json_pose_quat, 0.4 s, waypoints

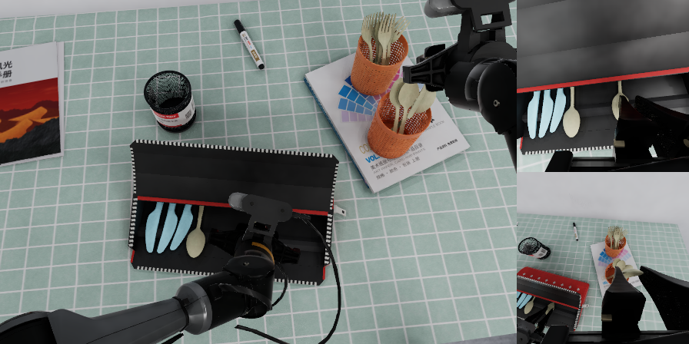R 401 -299 298, 64 3 -77, 6 -100 1, 31. L 263 -37 45, 54 -9 -83, -31 -94 -11, 18. Camera 66 -28 785, 38 -3 -92, -11 -99 -1
{"right": {"position": [0.401, -0.299, 0.298], "rotation": [0.006, -0.940, -0.031, -0.339], "gripper": 0.031}, "left": {"position": [0.263, -0.037, 0.045], "rotation": [0.005, -0.943, 0.168, -0.288], "gripper": 0.018}}

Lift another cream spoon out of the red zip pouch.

{"right": {"position": [0.403, -0.298, 0.297], "rotation": [0.013, -0.940, -0.030, -0.340], "gripper": 0.000}, "left": {"position": [0.268, -0.032, 0.042], "rotation": [0.016, -0.942, 0.168, -0.291], "gripper": 0.019}}
